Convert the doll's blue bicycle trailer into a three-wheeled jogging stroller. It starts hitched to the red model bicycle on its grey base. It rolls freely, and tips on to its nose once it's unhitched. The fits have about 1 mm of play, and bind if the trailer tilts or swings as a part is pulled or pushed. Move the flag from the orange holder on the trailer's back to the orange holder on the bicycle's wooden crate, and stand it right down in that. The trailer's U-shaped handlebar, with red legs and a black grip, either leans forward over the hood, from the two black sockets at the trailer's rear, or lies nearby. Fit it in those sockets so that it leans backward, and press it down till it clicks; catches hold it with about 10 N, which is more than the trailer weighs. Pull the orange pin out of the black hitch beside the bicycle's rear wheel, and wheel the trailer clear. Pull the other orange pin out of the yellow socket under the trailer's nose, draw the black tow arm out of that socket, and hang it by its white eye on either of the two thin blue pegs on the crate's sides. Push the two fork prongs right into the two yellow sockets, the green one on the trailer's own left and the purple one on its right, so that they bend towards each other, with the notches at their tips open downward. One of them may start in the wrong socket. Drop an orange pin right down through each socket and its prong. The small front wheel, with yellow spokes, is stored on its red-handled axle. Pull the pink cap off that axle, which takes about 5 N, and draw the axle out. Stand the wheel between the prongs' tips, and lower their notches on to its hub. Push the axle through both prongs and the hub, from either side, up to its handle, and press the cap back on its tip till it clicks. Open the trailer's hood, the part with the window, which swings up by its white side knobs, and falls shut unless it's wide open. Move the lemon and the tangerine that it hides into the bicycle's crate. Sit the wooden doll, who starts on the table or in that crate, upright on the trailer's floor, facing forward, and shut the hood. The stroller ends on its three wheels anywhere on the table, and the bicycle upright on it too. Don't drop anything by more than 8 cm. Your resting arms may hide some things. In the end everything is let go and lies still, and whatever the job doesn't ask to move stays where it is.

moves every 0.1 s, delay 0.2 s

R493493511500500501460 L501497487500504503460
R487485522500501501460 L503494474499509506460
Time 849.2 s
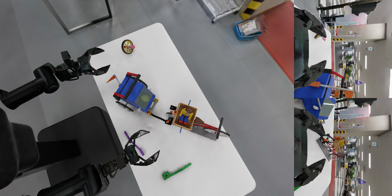C576 R513683244587512547548497412093e379657178 L450679354592506539539498408093e323655278

R483480529500500501463e501499491 L503491468500511506460e471488523
R484481530500500502477e505500491 L502491467500511506460e470486531
R485479531499499502493 L503493464500512508473
R487477531 L503491466499511507483
R496475530500501503500 L503490466499511506493e483488530
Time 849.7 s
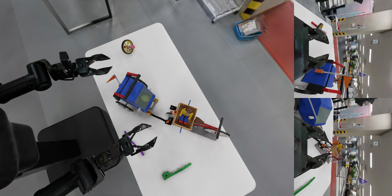C576 R507676255588516545546497411053e380657177 L452676342596516525525501403042e313650287

R503475530500503505500e526509513 L503491466499511506500e485488535
R506469530500503504500e533510515 L503492466500511507500
R511471528499501505500 L503491467500510506500
R518471526499502507500 L503489467500511506500
R522469524499503506500e559504526 L504489467499511506500
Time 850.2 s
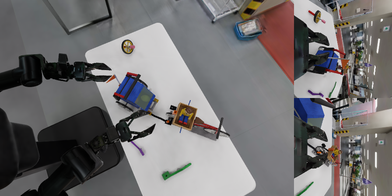C576 R506666269588525541543499410052e389660184 L453673325596529507506501400031e308646298

R526469522499503505500 L504490481500506502500
R529474519498504506500 L503494493
R530476517498504507500e564486525
R533487504498503504500
R537498490499503502500 Le499498506
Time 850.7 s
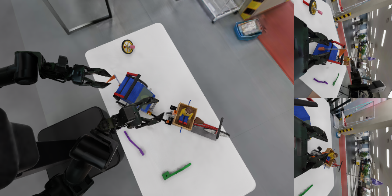C576 R515657279585538536538502407052e413660197 L454670315594534496495501400031e309646303

R531510486499502503500 Le499498506
R519505491e522494486
R513506491e520495478
R513508489
R511509490
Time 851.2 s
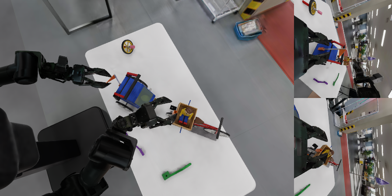C576 R529657277584544532534504406052e429656197 L454670315594534496495501400031e308645305

R508507492e511496482
R507507492e513495481
R507505493
R505504496
R505504496
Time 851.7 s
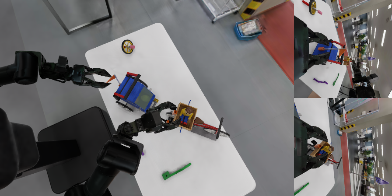C576 R533660273584544532534503406052e435654188 L454670315594534496495501400031e308645305

R505504495e509495487
R505504494e510494486
R504502496
hold
hold
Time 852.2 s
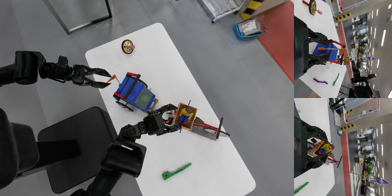C576 R535662271584544532534503406052e437653184 L454670315594534496495501400031e308645305

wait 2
R508504503 L507502500500502500500
R515508506 L514505499500504500500
R517509506 L516505500500504500500
R513507507500499500500 L514504499
R511505506e512493500 L512502499500502500500
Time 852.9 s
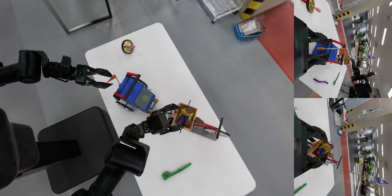C576 R540664272584544532534503406052e439651185 L457672315594534493492501400031e311647307

R507503503e510493497 L507501500
R506502501 L506500500
R505503502 L506501499500502500500
R506503502 L507501500
R506503503 L506502501
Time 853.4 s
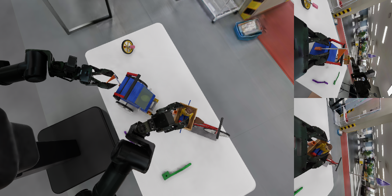C576 R544667274584544533535503406052e443649185 L462673314593535490489500401031e316650310

R506503504499500501500 L506502499500502500500
R505503504e508494500 L506501499
R503500502e506496497 L504499500
hold
hold
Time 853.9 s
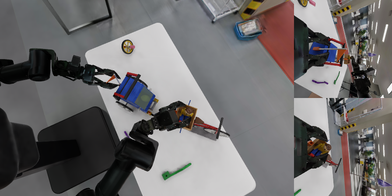C576 R547668275583545533535503406052e445648186 L464674314593535488487500401031e319651311

hold
R500500500500499499460 L500500500500500500470
R500500500500499499460 L500500500500500500470
R500501500500500500460 L500500500500500500479
R499501500500500501465 L500500500500500500495
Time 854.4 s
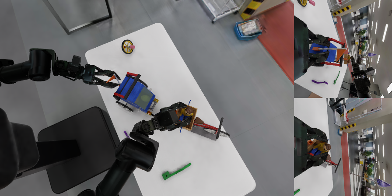C576 R547668275583545533536502407044e446647186 L464674314593535488487500401021e319651312

R499501500500500500465 L500500500500500500495
R499501500500500500465 L500500500500500500495
hold
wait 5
R500484500 L500488500
R500466500 L500475500
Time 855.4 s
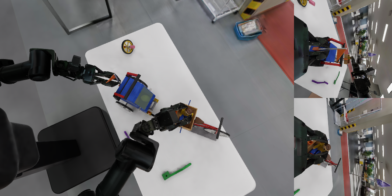C576 R547668275583544533536502407035e446647185 L464674314593535488487500401006e319651312

R498455489 L502463500
R495456476 L502460501
R493476465 L504459500
R491491464 L507458500501501498495
R489501463 L509457499501501497495
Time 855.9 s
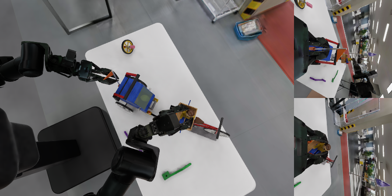C576 R544654269583545533536503407035e448645182 L464662314592536487486499401006e323652314

R494500478 L506471502502500497495
R494500478 L513476496501502498495
R490501473500499499490 L520477491500504500495
R490503464 L526467489501505498495
R493502478 L517478494501502498495
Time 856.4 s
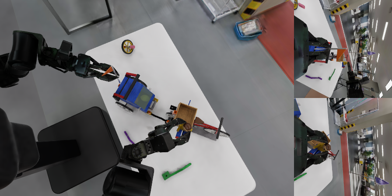C576 R540653255583544534536502407035e442646169 L468649311592536484483500401006e335655317

R495511483 L517479493500502498495
R494520482 L521480488500504499495e539495516
R493528475 L527472487501505498495e546491520
R495517485 L517483495501503499495
R496520489 L519485492500504499495
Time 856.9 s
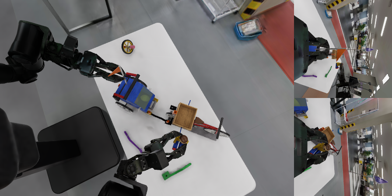C576 R536659243583544534537502407035e434646157 L478638305591535477476500403006e356656323

R498526490501499500490 L525487486500505500495
R495538488 L531483483500506499495
R497524491 L519488489500504499495e520487514
R496523492 L520493489500504500495e516486517
R498527490 L527496489501505500495
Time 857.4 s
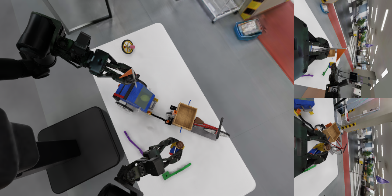C576 R534671237583544534537503407035e427646151 L489631299589534470468500405006e372652328

R495539488 L532495484501506500495
R496525493 L520497490501504500495
R496523493 L520499489500504499495
R498526492 L527502486500505500495
R495537489 L531505483501506501495e522484506
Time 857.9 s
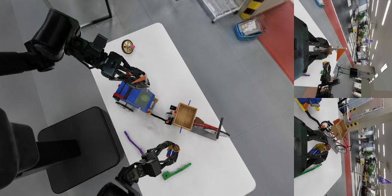C576 R533684233583545534537502407035e422647149 L500629293586535463461500408006e381646332

R496523493e489505503 L520501489500504500495e513489505
R498520497e492506506 L518506490500504500495
R501521498 L525511487500505500495
R499528498 L529514484501506500495
R499517499 L518508489501504500495
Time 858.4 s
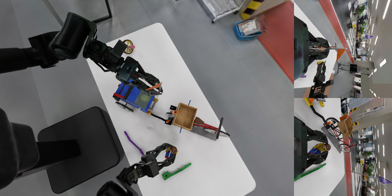C576 R532696230583544535537503407035e417649150 L513631286582534455452500412006e389640334

R500511500 L517511491500503500495
R502509501 L523515488500504500495
R501512501 L526522485500505501495
R502506501 L516513490500503500495
R502500501 L513512493500502500495
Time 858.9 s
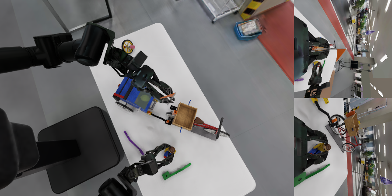C576 R531705229583545534537503407035e416650152 L525638279578534448445500417006e396637332

L515512492500503499495
L514514492500503500495
L511511494e509492500
L510508496500502500495e508491502
L508507499
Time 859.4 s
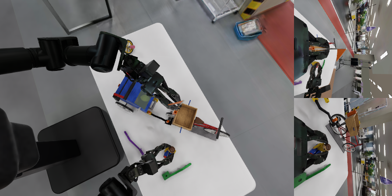C576 R531706229583544534537503407035e416651153 L532645275575534444440500420006e401635328

L505504501
L501503498
L501505500
L500508500
L500510500e499498504
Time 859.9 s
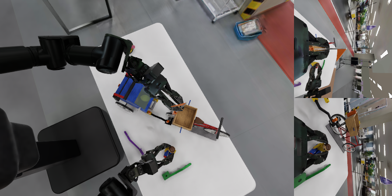C576 R531706230583544534537503407035e416651153 L534647274575534443439500421006e403633328

L499508499e499497505
L500505503
L501501502
L501500502
L501499502
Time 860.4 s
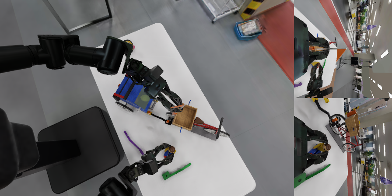C576 R532706230583544534537503407035e416651153 L534651273574534442439500421006e403633329

L501499502
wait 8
L499502500
L499504501
L498507500
L498509500
L499509500
L499509500
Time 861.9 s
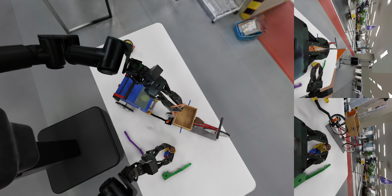C576 R532706230583544534537503407035e416651153 L534651274575534443439500421006e402633329

L499509499
L498510498e499499503
L499507498e499497504
L499507500
L499508499
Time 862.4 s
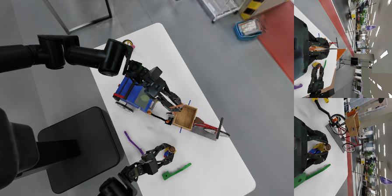C576 R532706230583544534537503407035e416651153 L534655274575533443439500421006e402633330

L499508499
L499509499
L499510499
L499509499
L499509499
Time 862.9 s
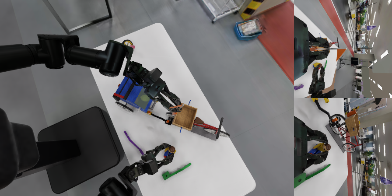C576 R532706230583544534537503407035e416651153 L534657274575533443439500421006e402633330

L499510499
L499509499
L499509499e500498502
L499510499e500498503
L499508499
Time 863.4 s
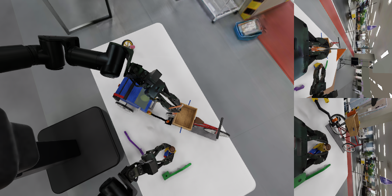C576 R532706230583544534537503407035e416651153 L534660274575533443439500421006e401634329

L499505499
L499503500
L499502500
L499502499
L499502499
L499502499
L499502499
L499502499
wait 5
R500500500500500499517 L499501500500500500529
R500500500500500499517 L499501500500500500529
R499501500500500500515 L500499500500500499524
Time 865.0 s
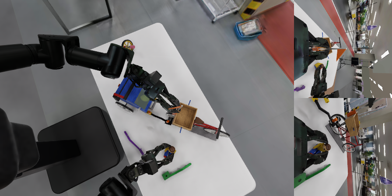C576 R532706230583544534537502407035e416651153 L534663274575534443439500421008e401634330

R499502500500500501507 L501497501500500499510
R499502500 L501497501
L501497501
L501497501
L501497501
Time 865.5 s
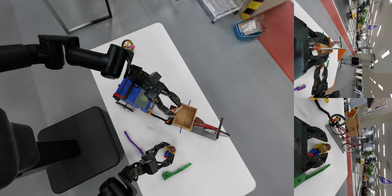C576 R532706230583544534537502407050e416651153 L534664274574534443439500421034e401634330

R488493495 L490492509
R475486490 L479488517
R473487489 L479489519
R478482497499498501500 L476489512
R483474504498497501500 L471489509
R486468507499497500500 L470489510499499499500
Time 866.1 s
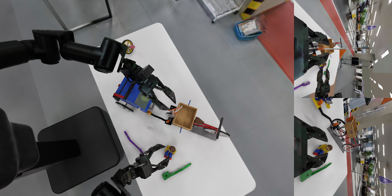C576 R524701228583544535537503407050e412648147 L526660280575534443439500421034e394634337

R488468511499496500500 L469491508
R490468513498496501500 L467492505
R492465514499496501500 L466491504500499499500
R497474509 L479493503
R498475508499498499500e505500502 L478495502499499500500
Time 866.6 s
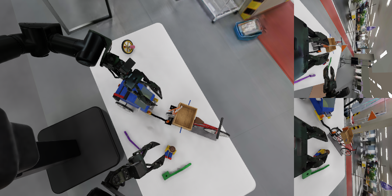C576 R517688232579548538542501409050e412644142 L512656283575533443440500420034e381635345

R494473511498497501500e508501504 L472493505e472502507
R495462516500496500500 L466493507500499499500e466500509
R498474509 L479495504
R498475509499498499500 L479497505499499500500
R493472512498497501500 L472495509499498499500
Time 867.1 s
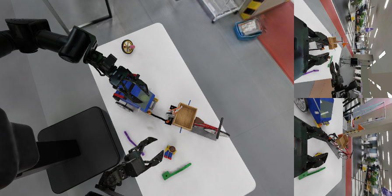C576 R514673238576549542548501412050e418643143 L497652286577532445442501419034e366634350

R495461516500496499500 L467495512
R499474509 L478498506
R496479512499497499500 L480499509499498500500
R489478519498495502500 L474498512
R489470525499494501500 L468500515500498499500
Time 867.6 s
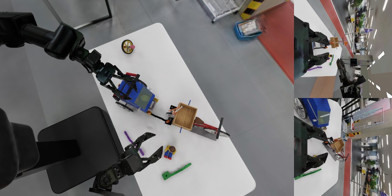C576 R510661244573551545552500415050e425643146 L485650290578531446443500418034e353629354

R496479515499497499500 L480500510
R494487519499496500500 L480506510
R486491526498493502500 L476506515499498500500
R484488532498492502500 L471510518
R491492520499495501500 L480509511499499500500
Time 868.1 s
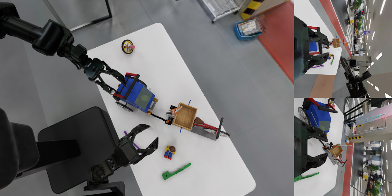C576 R504652254567555550560499420050e435644155 L473650296580529448446501416034e340620358

R491496521498495501500 L485516511e487490499
R485500526497493502500 L484522515500498500500
R482499533498491503500 L482527520500497501500
R490499520498495502500 L488519513
R490501520498495501500 L492523512
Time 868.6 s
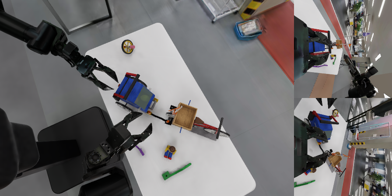C576 R498650266560559554568499427050e444643164 L464655302582527449447501415034e331611359

R485504527498493502500 L493527513499499499500
R481506533497492503500e518491519 L493534516
R489503521498495501500e515489509 L495524510
R490505519498495501500 L496522510
R487510524497494502500 L495526512500498500500
